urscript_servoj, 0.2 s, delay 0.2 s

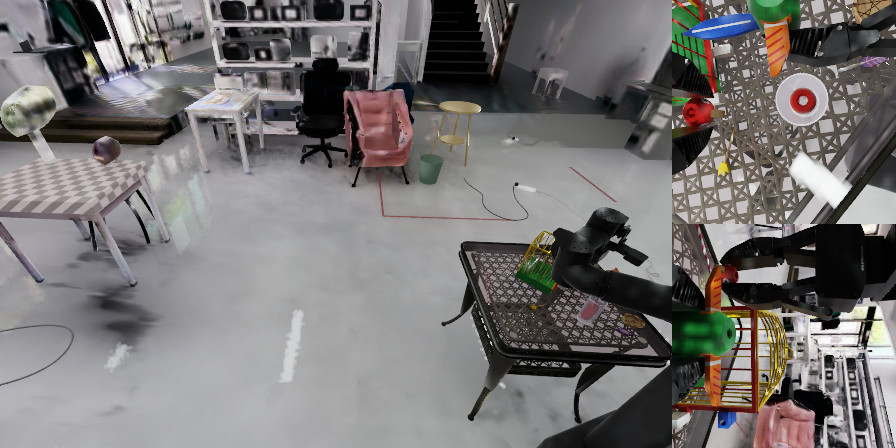R joints 29 -35 33 -135 -7 2 -22, 338 -49 182, 92 39 -5, 39 -92 -1, 35. L joints -86 35 -89 -110 -8 0 -90, 385 45 187, 0 1 -100, -25 97 1, 24. Camera -163 1197 1055, 77 -23 -59, -29 -96 0
servoj([0.5019, -0.6029, 0.5830, -2.3589, -0.1192, 0.0303, -0.3838]) # right
rq_move(160) # right
servoj([-1.5096, 0.6100, -1.5502, -1.9240, -0.1429, -0.0046, -1.5651]) # left
rq_move(189) # left

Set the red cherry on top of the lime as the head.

rq_move(255) # right
servoj([-1.6081, 0.5147, -1.5718, -2.0015, -0.0587, 0.2587, -1.5765]) # left
rq_move(255) # left
